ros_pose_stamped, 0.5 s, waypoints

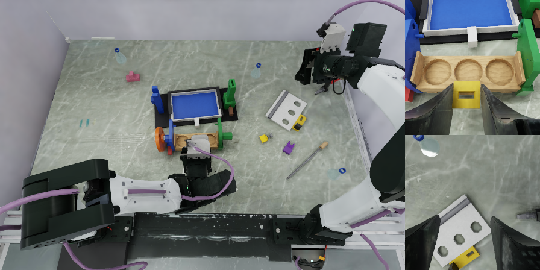R 468 -329 139, 70 25 -67, 28 -96 -6, 61. L 239 22 60, 96 6 -28, 6 -100 0, 30. Camera 1 -1 720, 39 1 -92, 1 -100 0
right_pose: {position: {x: 0.4677, y: -0.3294, z: 0.1392}, orientation: {x: -0.906, y: -0.120, z: -0.397, w: 0.086}}
right_gripper: {position: 0.0610}
left_pose: {position: {x: 0.2393, y: 0.0221, z: 0.0603}, orientation: {x: -0.799, y: -0.024, z: -0.601, w: 0.020}}
left_gripper: {position: 0.0302}

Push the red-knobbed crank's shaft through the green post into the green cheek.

right_pose: {position: {x: 0.4597, y: -0.4605, z: 0.1068}, orientation: {x: -0.829, y: -0.219, z: -0.515, w: 0.010}}
right_gripper: {position: 0.0619}
left_pose: {position: {x: 0.2394, y: 0.0221, z: 0.0603}, orientation: {x: -0.799, y: -0.024, z: -0.601, w: 0.020}}
left_gripper: {position: 0.0000}
